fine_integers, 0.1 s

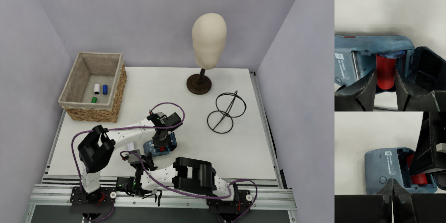R 183 61 57, 98 -3 -20, 6 -90 44, 0. L 232 4 49, 28 4 -96, 23 -97 3, 25. Camera -134 -28 991, 51 1 -86, 2 -100 0
18277,6116,5659,21637,4767,17587,0,23181,373,4851,-30789,-3607,-4548,2542

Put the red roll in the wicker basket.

17833,5635,2751,22498,5231,16320,0,23377,2261,11647,-30502,-3387,-4694,915
